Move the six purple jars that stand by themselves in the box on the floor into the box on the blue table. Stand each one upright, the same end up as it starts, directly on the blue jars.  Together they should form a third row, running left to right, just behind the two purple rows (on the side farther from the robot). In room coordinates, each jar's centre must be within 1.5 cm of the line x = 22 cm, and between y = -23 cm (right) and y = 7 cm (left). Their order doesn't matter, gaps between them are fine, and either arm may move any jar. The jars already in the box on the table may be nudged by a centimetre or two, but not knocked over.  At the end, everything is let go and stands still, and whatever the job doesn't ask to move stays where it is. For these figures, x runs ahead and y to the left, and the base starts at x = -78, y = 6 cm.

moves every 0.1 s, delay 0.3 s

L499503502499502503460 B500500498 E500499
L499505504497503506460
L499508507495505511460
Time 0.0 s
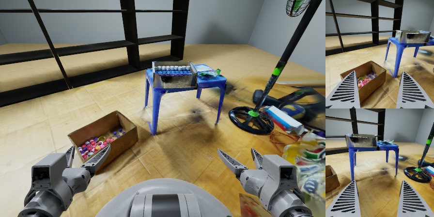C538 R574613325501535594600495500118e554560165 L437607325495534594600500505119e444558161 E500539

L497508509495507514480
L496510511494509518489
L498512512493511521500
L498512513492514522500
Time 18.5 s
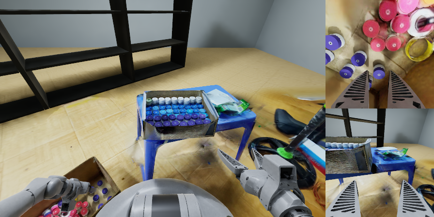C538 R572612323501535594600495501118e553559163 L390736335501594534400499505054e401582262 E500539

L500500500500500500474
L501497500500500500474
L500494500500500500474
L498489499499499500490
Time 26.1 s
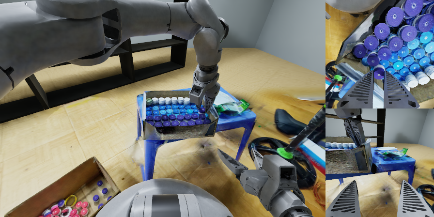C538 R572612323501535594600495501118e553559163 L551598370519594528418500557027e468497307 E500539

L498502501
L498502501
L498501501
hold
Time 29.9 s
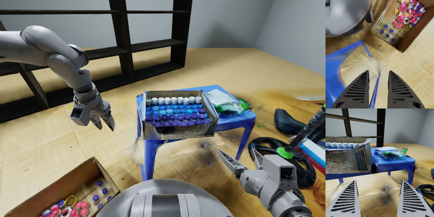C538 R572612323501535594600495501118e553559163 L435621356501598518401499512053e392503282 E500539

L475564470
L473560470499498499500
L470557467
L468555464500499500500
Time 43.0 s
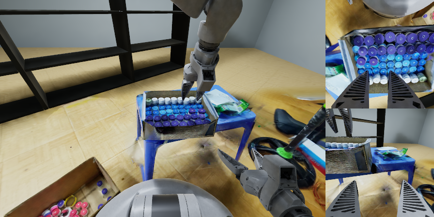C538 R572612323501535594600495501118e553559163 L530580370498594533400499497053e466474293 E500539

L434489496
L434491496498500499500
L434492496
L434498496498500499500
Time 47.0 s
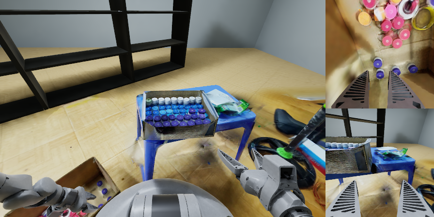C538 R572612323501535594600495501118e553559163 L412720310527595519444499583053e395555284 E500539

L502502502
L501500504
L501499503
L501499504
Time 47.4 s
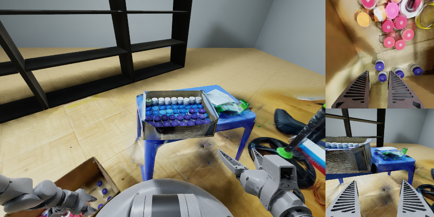C538 R572612323501535594600495501118e553559163 L412724309528594518447500585053e397559284 E500539

L501499504
L501499503
hold
hold
L502504502
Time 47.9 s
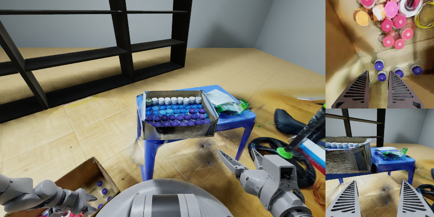C538 R572612323501535594600495501118e553559163 L412724309528594518447499585053e398559284 E500539

L503509503
L504514501
L504517498
L504519497
L503519496
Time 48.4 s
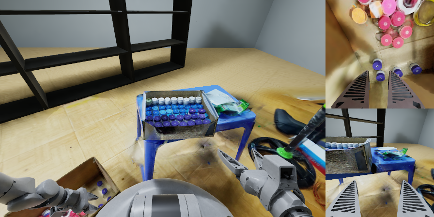C538 R572612323501535594600495501118e553559163 L412725311528594519447498585053e399562284 E500539

L503517495
L502514495
L501510495
L501508496
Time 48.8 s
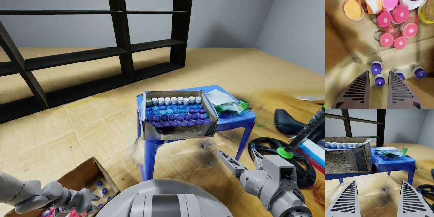C538 R572612323501535594600495501118e553559163 L413732312528594519447498585053e404569284 E500539

L501505497
L501502497
L501500498
hold
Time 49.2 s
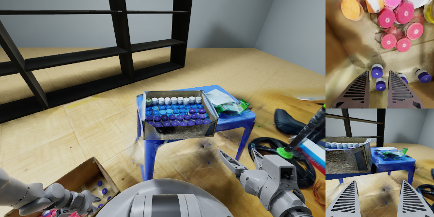C538 R572612323501535594600495501118e553559163 L414736312528594519447498585053e407574283 E500539

hold
hold
hold
hold
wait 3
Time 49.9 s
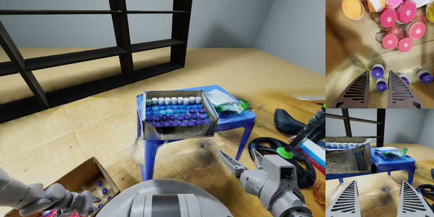C538 R572612323501535594600495501118e553559163 L414736312528594519447499585053e407574283 E500539

L499501499499500500460
L500501498499500500460
L499501500500500500465
L499499500501500500473e498498500
L500495499500500500473
L498492500500499501473
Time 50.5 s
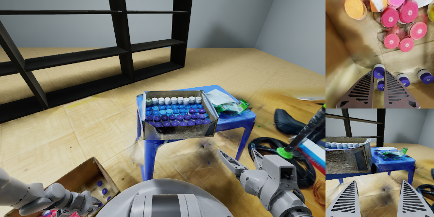C538 R572612323501535594600495501118e553559163 L414735311529594518447500585028e407573283 E500539

L495489503500498501490
L495487503500498501490
L493483504500497502490
L493479504499495502490
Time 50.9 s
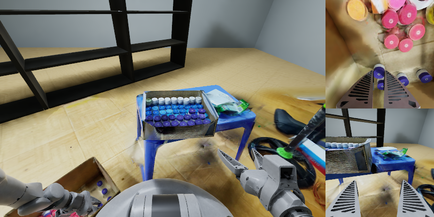C538 R572612323501535594600495501118e553559163 L414734311528594518446500584028e405570283 E500539

L492473506499494502490
L490468508499493503490
L490463511499492503490
L491459513499491503490
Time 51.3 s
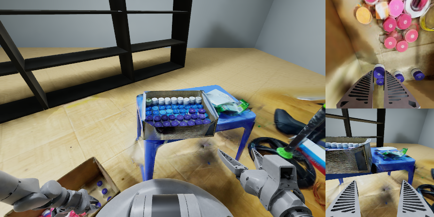C538 R572612323501535594600495501118e553559163 L412727310525595518441501581028e399561284 E500539

L492456515500490503490
L493455516500489503490
L495455518499489502490
L497455519499489502490
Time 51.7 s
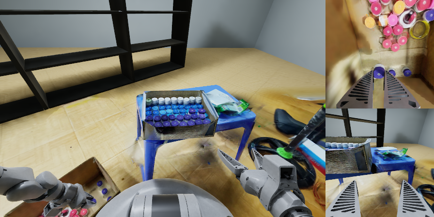C538 R572612323501535594600495501118e553559163 L409713311519597517432501573028e391545282 E500539

L500453520499488502490
L502452521499487502490
L507448527499486502490
L512446530498485502490
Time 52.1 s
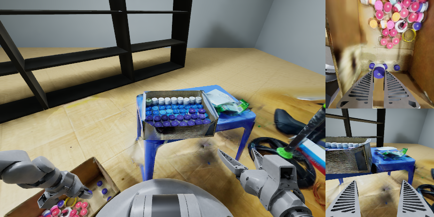C538 R572612323501535594600495501118e553559163 L407696316513598517421500562028e385531276 E500539

L517449533499486502490
L520456531499487502490
L523459531499487501490
L525459532500488501490
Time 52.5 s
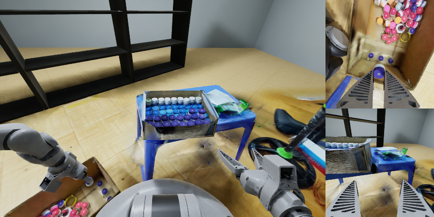C538 R572612323501535594600495501118e553559163 L411676325508599515410500543028e383521271 E500539

L525454532500489502490e516474519
L525449533500489501490e517472518
L524441535502490501490
L522439532502490502490
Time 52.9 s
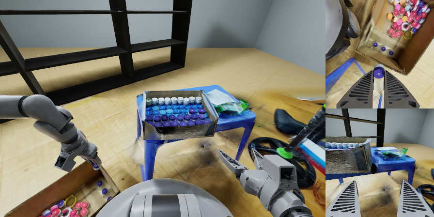C538 R572612323501535594600495501118e553559163 L421659337504599514403501524028e387512277 E500539

L521436527502492501490
L519433527503493501490e508475498
L517431523504494501490e506477494
L515434516503495501490
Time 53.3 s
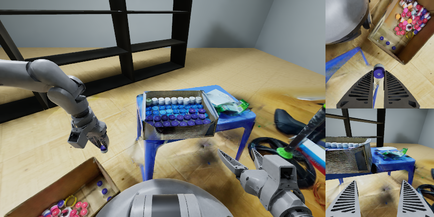C538 R572612323501535594600495501118e553559163 L432636348502599514400500509028e392501282 E500539

L517432516504497501490
L519430517505498501490
L527434516505497501490
L535437516505497501490
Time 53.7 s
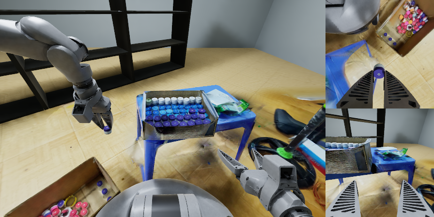C538 R572612323501535594600495501118e553559163 L440609355500599517400500500028e396491280 E500539

L546447516505497501490
L553456515505498501490
L560471512504498501490
L565481510504498501490e554474510
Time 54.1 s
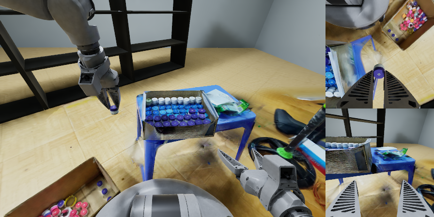C538 R572612323501535594600495501118e553559163 L453584360499598522400500496028e405479280 E500539

L568493507504499501490e559478511
L570497508504500501490
L570503507503500501490
L569509506503499501490
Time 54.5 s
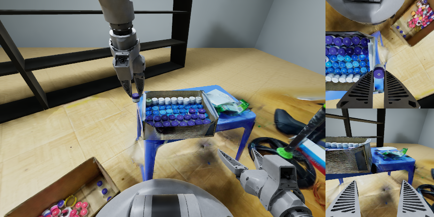C538 R572612323501535594600495501118e553559163 L477574364498596527400500493028e422469284 E500539

L563512504
L557512503502500501490
L547513502e548507502
L540514501501499500490e544507499
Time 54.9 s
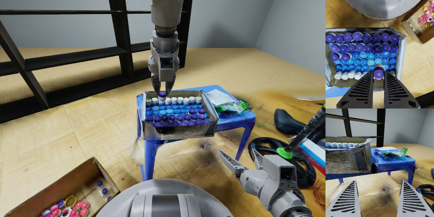C538 R572612323501535594600495501118e553559163 L505574368498595531400500492028e444467289 E500539

L529512503
L521513502
L511510501
L505504500e507500498
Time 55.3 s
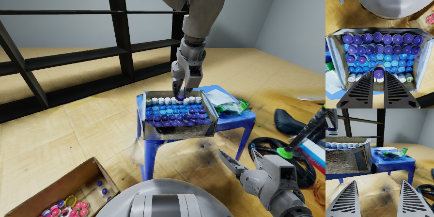C538 R572612323501535594600495501118e553559163 L523579369497594533400500491028e460470292 E500539

L502500501e505498497
L502498502
L502499501
hold
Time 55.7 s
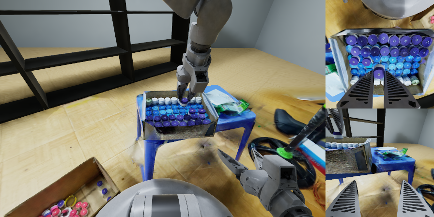C538 R572612323501535594600495501118e553559163 L526582369497594533400500491028e465472292 E500539

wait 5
L500506501
L501512502
L500520501
L500524500
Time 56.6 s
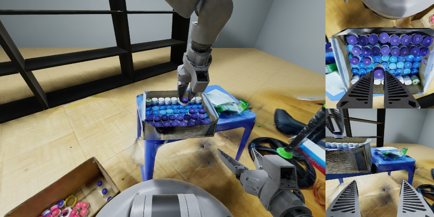C538 R572612323501535594600495501118e553559163 L527582369497594533400500491028e466472292 E500539

L500526499e509507503
L500527500e509508503
L500522498
L500519498
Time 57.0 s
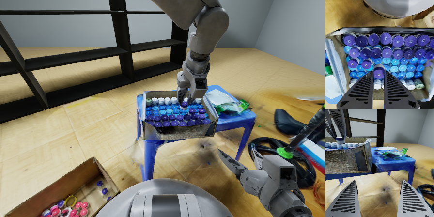C538 R572612323501535594600495501118e553559163 L527589370497594533400500491028e467474293 E500539

L499514500
L499511500
L499506500
L499503499
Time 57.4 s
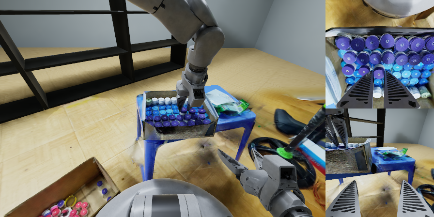C538 R572612323501535594600495501118e553559163 L527597370497594533400500491028e469476295 E500539

hold
hold
hold
hold
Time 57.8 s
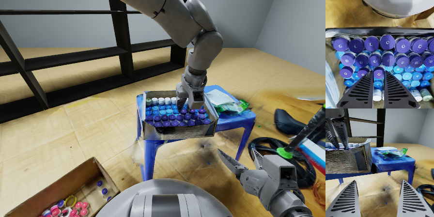C538 R572612323501535594600495501118e553559163 L527599370497594533400500491028e470477295 E500539

L500501501501501501514
L500500500501501501508
L500494499500500500507
L500487501
L500477500
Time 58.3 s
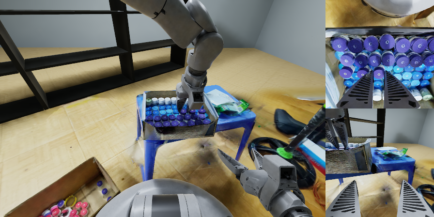C538 R572612323501535594600495501118e553559163 L527599370497594534400500491031e470477295 E500539

L500469500
L497460500500500500520
L494454500500500500520
L472462500500500500511
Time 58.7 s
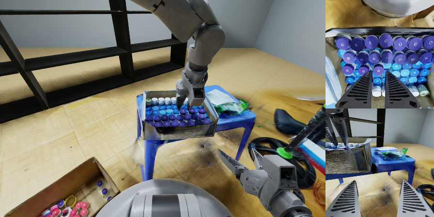C538 R572612323501535594600495501118e553559163 L527594370497594534400499491034e468475294 E500539

L451472498499500500500
L437481497498501500500
L435484497498501499500
L433488496498501499500
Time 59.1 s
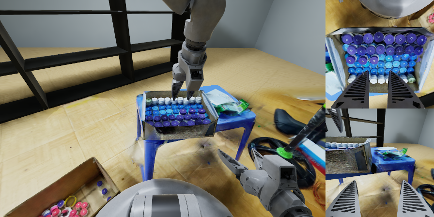C538 R572612323501535594600495501118e553559163 L519580369496594533400499491053e461469290 E500539

L434489496498501499500
L434493495497501499500
L434497494
L436506493497501499500e448511489
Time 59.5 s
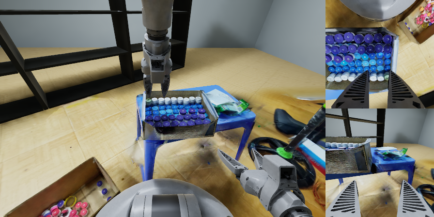C538 R572612323501535594600495501118e553559163 L492575367497595530400499493053e441463285 E500539

L438513492497501499500e450517492
L440529490496500499500
L447538488496501499500
L459548488496501499500
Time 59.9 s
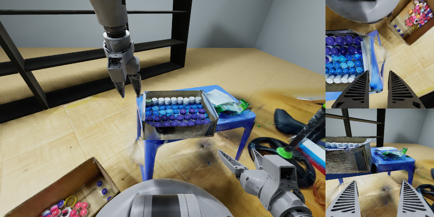C538 R572612323501535594600495501118e553559163 L465576364497596526400499494053e422465280 E500539

L466556487496501499500
L475562486496501499500e473537509
L481565486496501499500e477539511
L484568486496500499500
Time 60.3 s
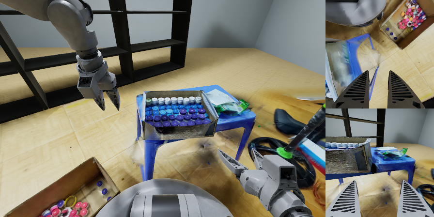C538 R572612323501535594600495501118e553559163 L444593360498598522400499495053e407475279 E500539

L484568485
L481567484498501500500
L480565483498502500500
L477564483499502500500e481541499
